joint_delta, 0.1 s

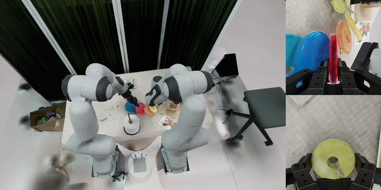R joints 5 16 8 -151 -9 165 11, 402 -150 26, -2 0 -100, -59 -81 2, 65. L joints -9 21 -6 -134 -50 119 16, 358 7 82, -46 -60 -66, -38 -53 75, 13. Camera -199 -13 1188, 50 -3 -86, -6 -100 0

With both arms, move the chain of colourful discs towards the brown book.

R507535488520485526500460 L498520500511496523508487
